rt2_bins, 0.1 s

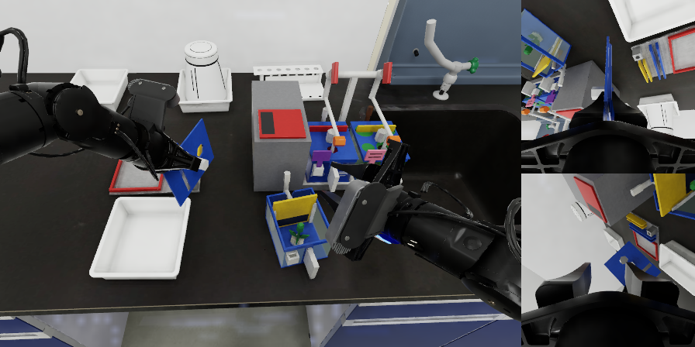R 283 -128 263, 78 51 -36, -55 29 -79, 39. L 365 126 218, 46 -33 -83, 46 88 -10, 4. Camera 2 -3 604, 66 -3 -75, -2 -100 3

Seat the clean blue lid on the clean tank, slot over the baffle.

0 130 143 128 112 111 149 141 115 126 135 122 123 120 255
